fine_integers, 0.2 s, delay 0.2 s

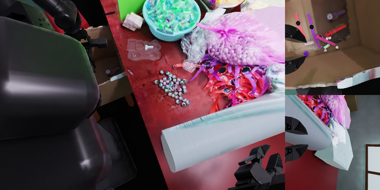R 498 -316 237, 90 22 -38, 23 -97 0, 25. L 116 395 -79, -2 -21 -98, -29 -93 20, 31. Camera 153 -173 751, 16 33 -93, 90 -44 0
49754,-31625,23690,-24885,-2876,-16663,2472,11556,39508,-7930,28997,-4331,233,3138

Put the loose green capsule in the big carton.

49768,-31616,23683,-24880,-2881,-16670,4000,8648,42269,1107,29025,-4314,266,5562
